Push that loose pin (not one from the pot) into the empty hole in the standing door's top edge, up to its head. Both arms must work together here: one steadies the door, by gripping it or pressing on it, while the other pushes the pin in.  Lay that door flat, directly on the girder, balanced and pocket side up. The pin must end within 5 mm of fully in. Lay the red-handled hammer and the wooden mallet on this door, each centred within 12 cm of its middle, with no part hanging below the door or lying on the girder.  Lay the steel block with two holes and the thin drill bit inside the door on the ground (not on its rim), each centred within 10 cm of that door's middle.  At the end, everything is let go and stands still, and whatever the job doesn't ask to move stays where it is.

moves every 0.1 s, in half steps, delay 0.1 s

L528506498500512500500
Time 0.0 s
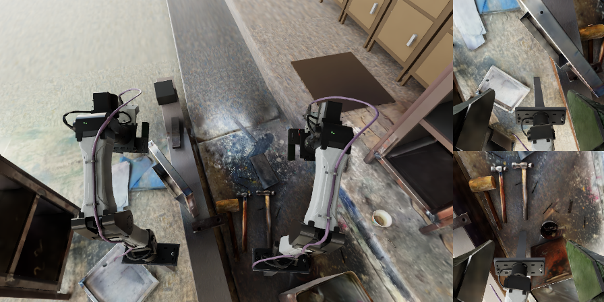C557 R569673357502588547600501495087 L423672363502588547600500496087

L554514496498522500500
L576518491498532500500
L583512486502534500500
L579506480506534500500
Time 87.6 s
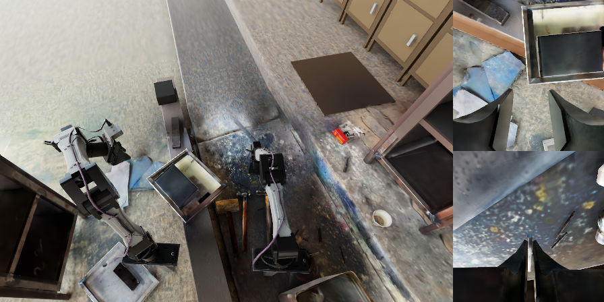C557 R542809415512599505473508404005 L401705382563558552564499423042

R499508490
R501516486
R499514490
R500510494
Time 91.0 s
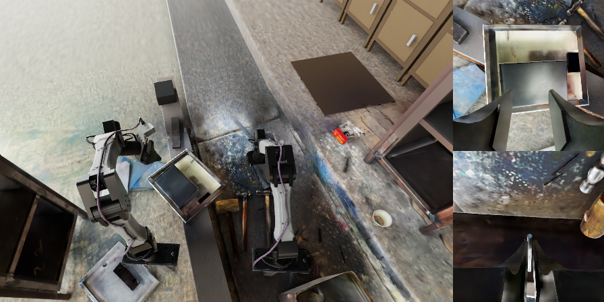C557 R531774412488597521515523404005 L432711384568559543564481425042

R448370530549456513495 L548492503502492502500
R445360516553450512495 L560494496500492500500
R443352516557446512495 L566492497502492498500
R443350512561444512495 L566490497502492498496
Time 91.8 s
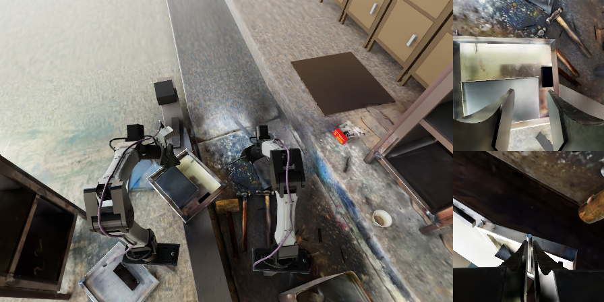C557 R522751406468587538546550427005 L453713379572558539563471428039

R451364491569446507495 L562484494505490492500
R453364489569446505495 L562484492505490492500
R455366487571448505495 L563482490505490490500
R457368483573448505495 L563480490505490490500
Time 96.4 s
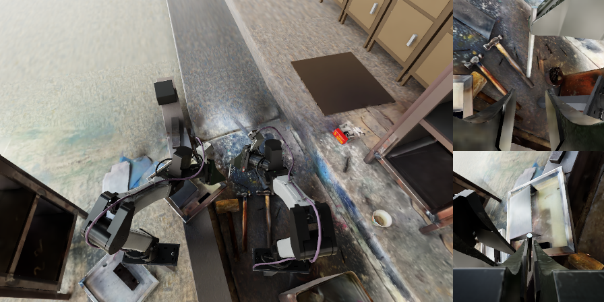C557 R508705375422531554561555557005 L500715362584540535553445436035

L526504522
L526502522506496498500
L519502519
L517502519
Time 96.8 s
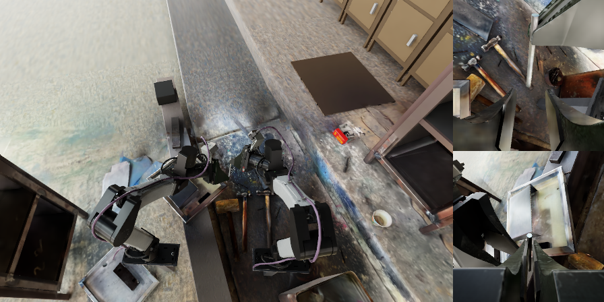C557 R508705375422531554561555557005 L504716363585540535553445436035

L517502519
L519504519
L521504519
L515502515
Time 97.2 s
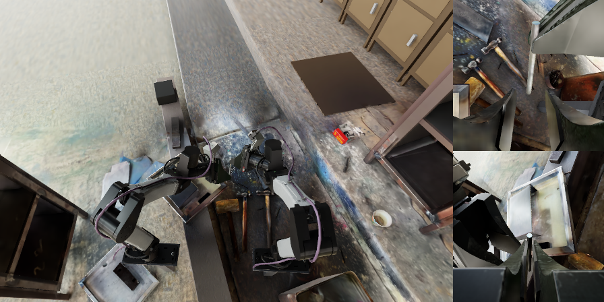C557 R508705375422531554561555557005 L506717364585540535553445436035

L511502513
L505500512
L505500510
L505502510
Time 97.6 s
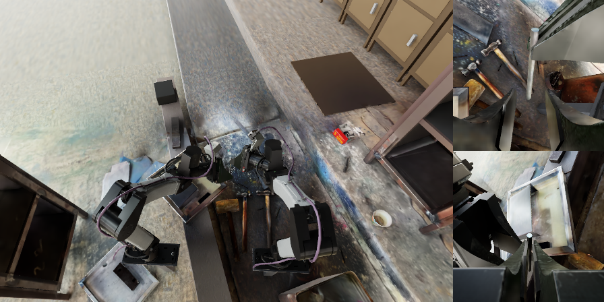C557 R508706375422531554561555557005 L507717365585539536553445435035

L505502510500498500466
L505500508500498500466
L502498506500498500483
L500498504
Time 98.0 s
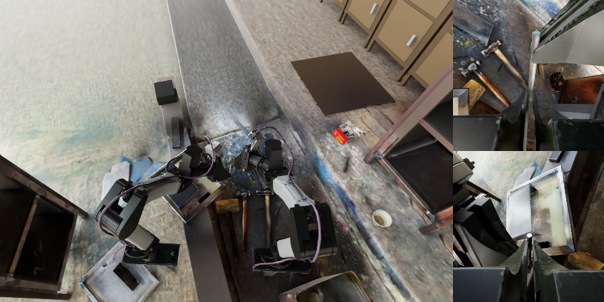C557 R508706375422531554561555556005 L508718365585539536553445435005

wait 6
R498498500500498500519
R498498500500498500519
R498498500500498500516
L498506496
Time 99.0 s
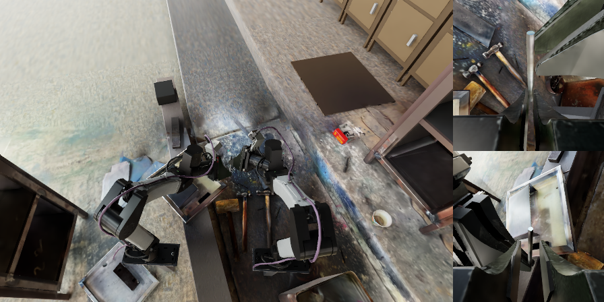C557 R508706375422531554562555556023 L508717367584539538554445436005

L498508494
L497508492
L497508492
R521494482 L498508494
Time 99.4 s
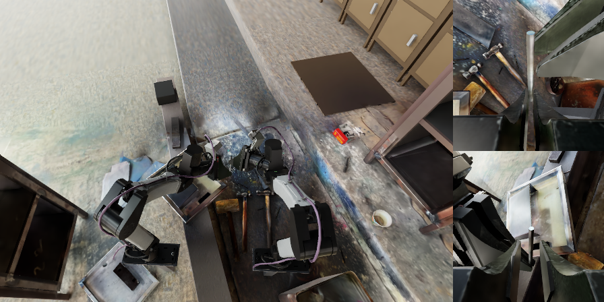C557 R508705376422531554561555556023 L508717367584539538554445437005

R546486467 L497508492
R564508469498502496500 L470502500
R571534477498504494500 L442496506
R545552481494502494500 L446496504
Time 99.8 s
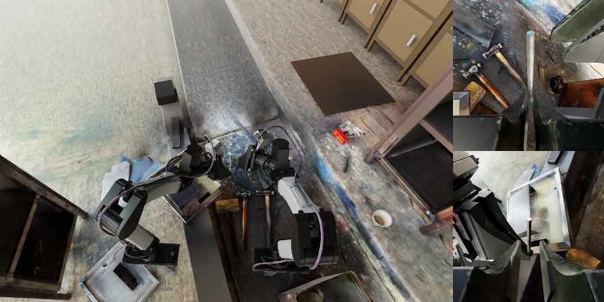C557 R514702374423530556562555556023 L507716368584538538554445436005

R529580488487502493500 L434496503500502506496
R522592500489502491500 L434494499501504508496
R521592507489504491500 L438496496499504508496
R525594510493506490506 L428498505499498510496
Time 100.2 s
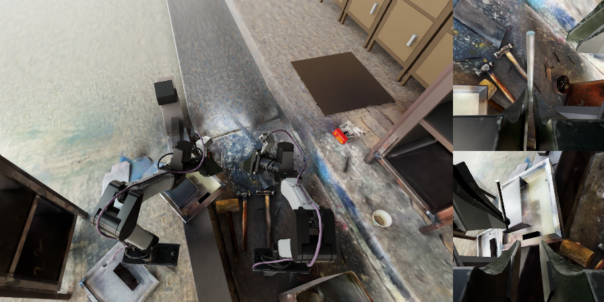C557 R519711374424535555564556552023 L497716372582540541557447438005

R525586516499508490506 L428500509499496512496
R525578518501510490505 L433496511501496512496
R529582516501510488500 L427492515501494514496
R531582516501512486500 L425488515503494514496
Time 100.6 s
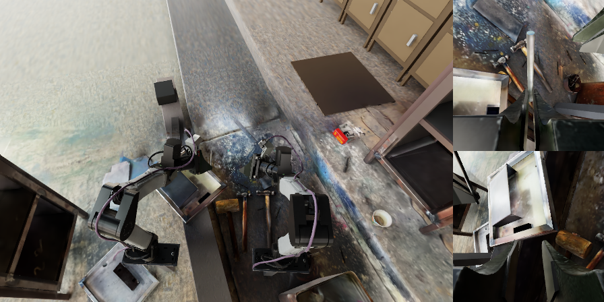C557 R521722375426540554566557549029 L486719376577545545564449442005

R531580514503512486500 L429482515503494514496
R533586510501512486500 L425484513503494514496
R534586506501512484500 L420486510501492516496
R534580506501512486500 L422488507501492514496
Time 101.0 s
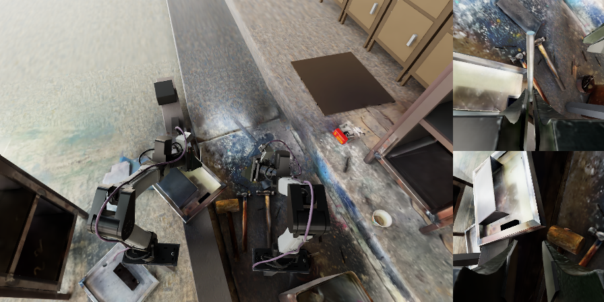C557 R523733376429545554570556545029 L474720380570550551571454447005

R534582500501512484506 L420488504501492516496
R534582496501512484506 L416488502499490518496
R532580494499512486500 L420488502499490516496
R533580492499512486500 L414488498499488518496
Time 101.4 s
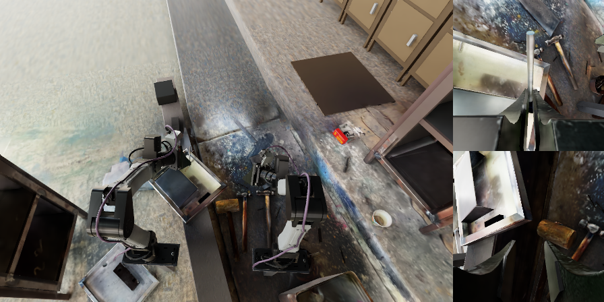C557 R526743376433549555573554542034 L462721382563555555578459452005

R533580490499510484500 L411492494497488520496
R533574486501510484500 L415492492497488520496
R533574480499510484505 L411490490495486520496
R534576476499510484505 L409492484495486520496
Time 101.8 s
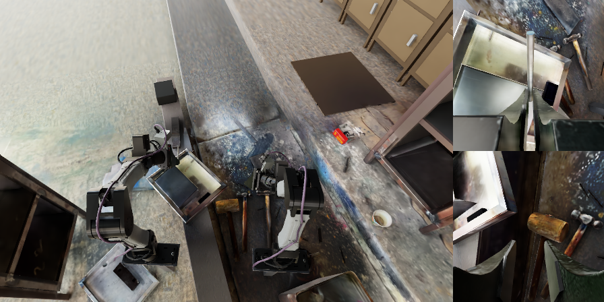C557 R529754374436554555577552538035 L449722384554560559584465459005

R533572478499510484500 L413492482493486519496
R532572474497510484500 L412492478493486519496
R530568470499508484500 L412492474491486521496
R530564470499508484500 L416492472491486519496
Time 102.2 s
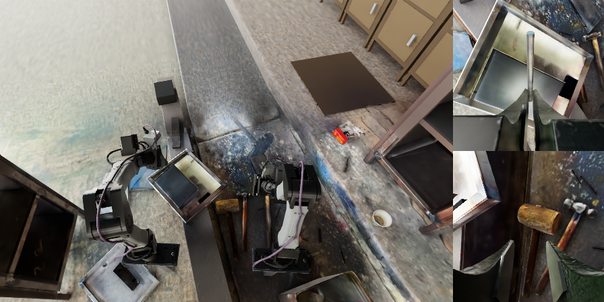C557 R532763371440559555580549534039 L435724383544566561590471468005

R526564466497508484505 L413494466489484519496
R522562468497510484505 L413494460487484519496
R518558471497510484500 L417494460487486519496
R514556469497508484500 L417494456487486519496
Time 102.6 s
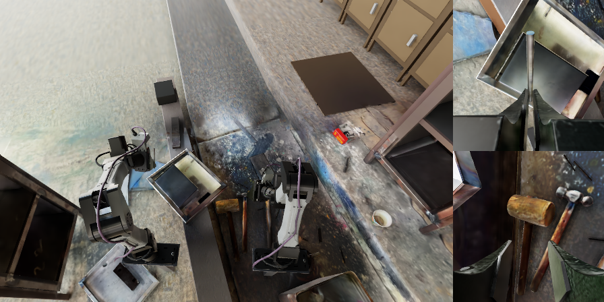C557 R534772367444563554583547531043 L422725380532571562595477478005

R510554471497508486500 L416496450485484517496
R504550472497508486500 L422496447485484515496
R500552470497508486505 L424496441483484515496
R500548472497508486505 L425496437483484515496
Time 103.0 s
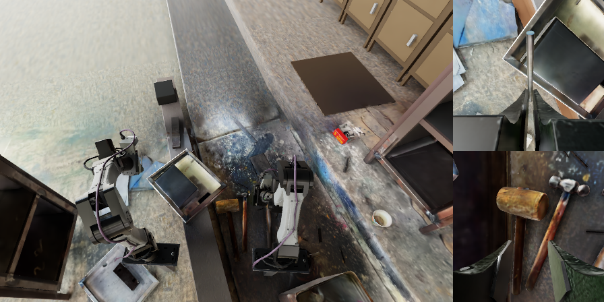C557 R534779364448567554585543529044 L409726375521576561598483488005

R500546474495510488500 L429496437481486515496
R498544474495512488500 L431498433481484513496
R494546476495512488500 L433500429481484513496
R494544478495512488500 L439504428481486511496
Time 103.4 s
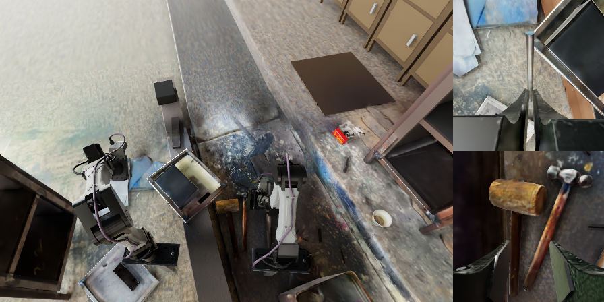C557 R532786361452570552587540527047 L397728368510581557599489498005

R493544482495514488500 L442510424479484510496
R493544488497514488500 L446516422478484508496
R493542492499514488500 L452520423478486506496
R493544488499514488506 L456530419478486504496
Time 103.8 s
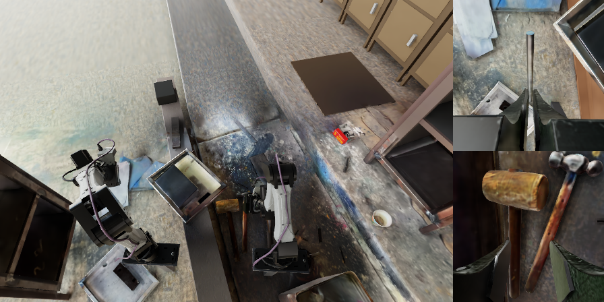C557 R529793359455574550589538525047 L386729361499585553599495509005

R491544487499516490506 L460542415476486500496
R491542489499514490500 L468550414476486498496
R491542487499514490500 L470560414474486496496
R489542489499514490500 L470562416476486496496
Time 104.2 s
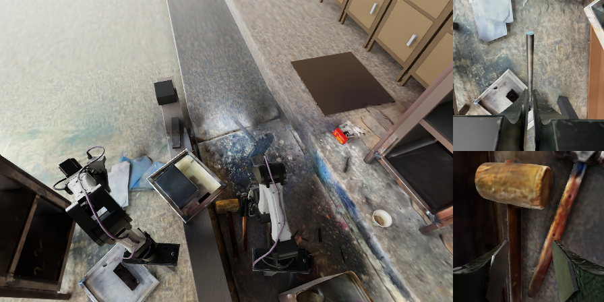C557 R525799357458576549591535523052 L377733351492588548598499518005

R491542485499514490500 L469558424480488497496
R489542481499514492500 L469560424482488497496
R488542479500514494500 L471562424484488497496
R487542481502514494500 L473564426484488497496
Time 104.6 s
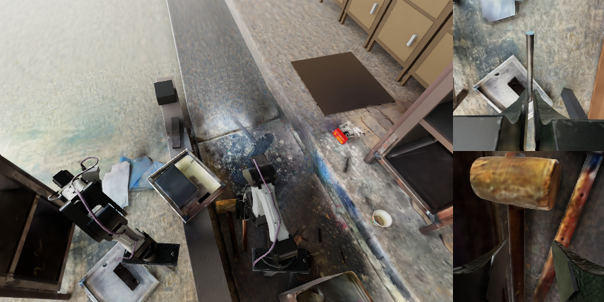C557 R520806355460578549592533521052 L371741342489591540596500527005

R485542481502512494500 L475566424484488497496
R483542481502512494500 L477566423484488497496
R485540481502512496500 L481562423486488495496
R499528484502514496500 L484564421486486495496
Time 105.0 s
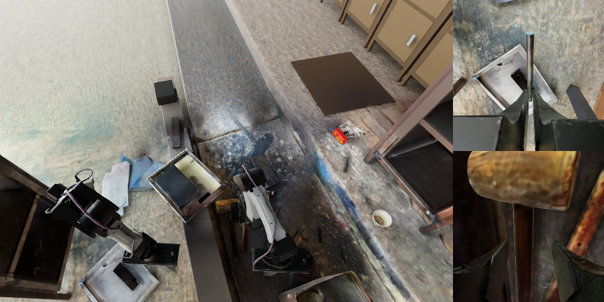C557 R514813353461578548592533521052 L365750332486593535594501535005

R511514487502514496500 L488564421485488493496
R520504495504514496500 L493564422485488493496
R520502495504510494500 L496564420485488493496
R519504491504508494500 L498564418485488493496
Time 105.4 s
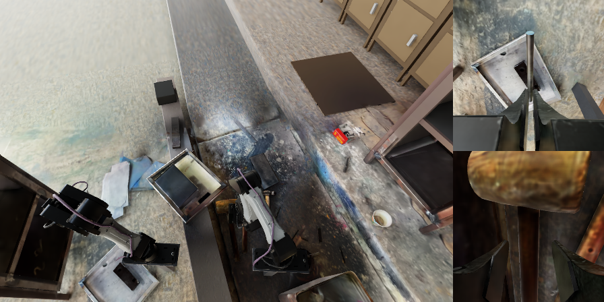C557 R512815353461578550592533520052 L360759322484594529590502543005

R521504488502508494500 L502560422485488491496
R519504487500506494500 L506562421485488491496
R515504487500504496500 L508562421487488489496
R509502491 L513556427487490489496
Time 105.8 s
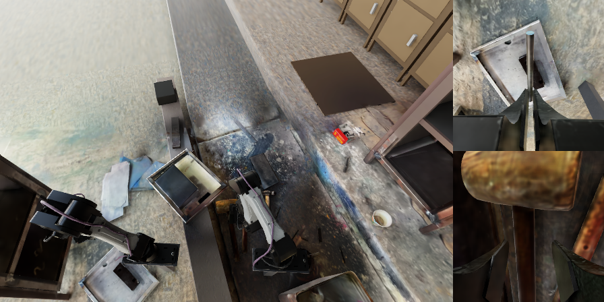C557 R513815352464578552593531517052 L357768312483596524587503550005

R504502496 L517558425487490489496
L519558424487490489496
L519552432489490489496
L525554428489488487496
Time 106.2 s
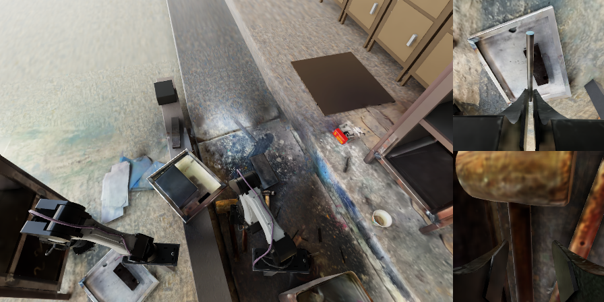C557 R514815352465578552594531516052 L357777302484597519583503556005

L523556428489488487496
L522548436489490489496
L521550434489490487496
L517548433489490489496
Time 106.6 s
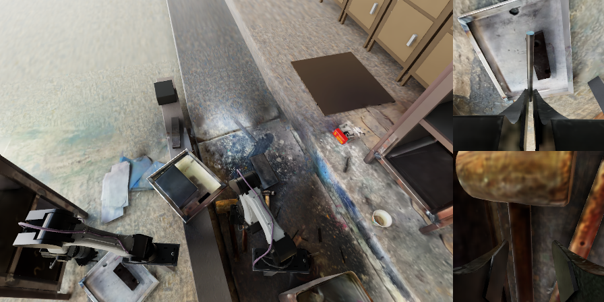C557 R514815352465578552594531517052 L359785292486598515578501563005

L516542441491492491496
L524546436491490489496
L527550434491490487496
L526544442493492486496
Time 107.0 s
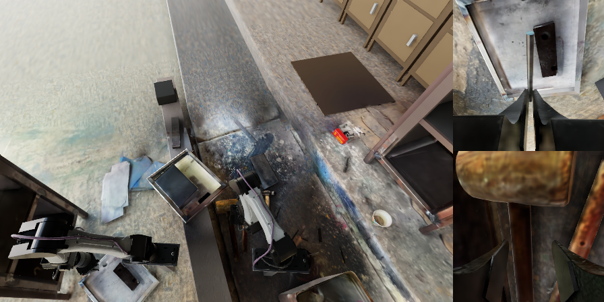C557 R514815352465578552594531517052 L359792284487598511574502568005

L534548439493490484496
L538550439493490484496
L536544447493492484496
L542550445495490484496
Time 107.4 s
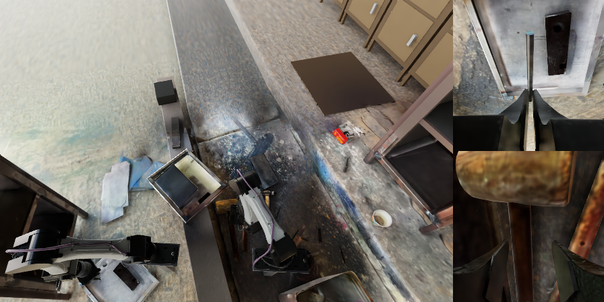C557 R514815352465578552594531517052 L360800275488599508569502573005

L544554445495490484496
L541544457495492484496
L543550461495494484496
L542554465497496484496
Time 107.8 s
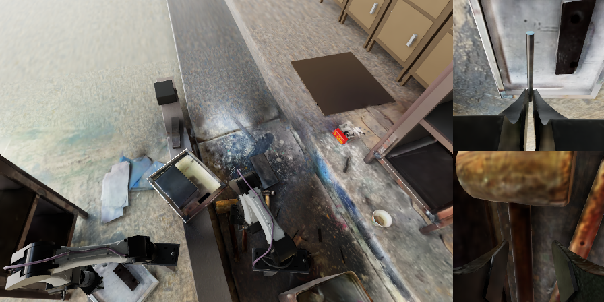C557 R514815352465578552594531517052 L363808268490599505564502577005

L542568467497496484496
L544574469499494484496
L541550481499498484496
L533546492499500486496
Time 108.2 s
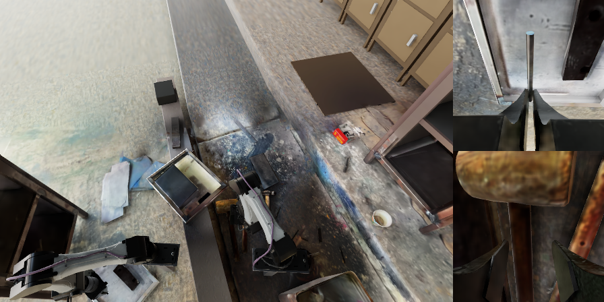C557 R514815352465578552594531517052 L365819263492600504561502579005

L530540496499500488496
L532546498499500488496
L538534499501500486496
L538528501501500486496
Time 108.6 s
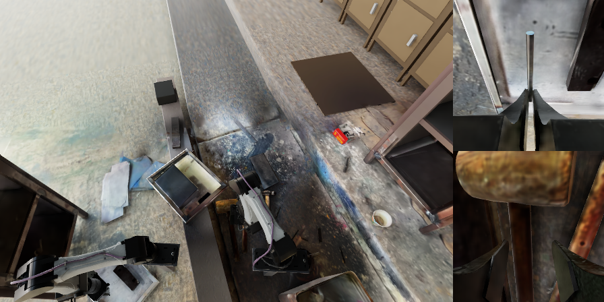C557 R514815352465578552594531517052 L364824262491600503561503579005

L534524500501500486496
L532526498501500486496
L536526499501500486496
L540526501501500486496
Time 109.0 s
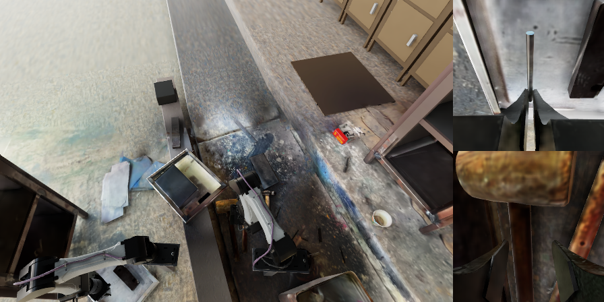C557 R514815352465578552594531517052 L364828262491600503561503579005

L540524501501500486496
L540524501501500486496
L538518501501500486496
L536514499501500486496
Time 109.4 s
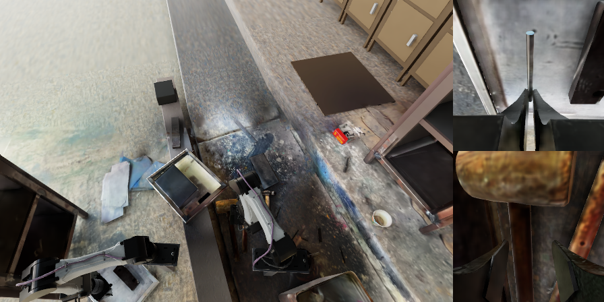C557 R514815352465578552594531517052 L364831262491600503561503579005

L538508501501500484496
L538508501501500484496
L540506501503500484496
L542506503503500484496
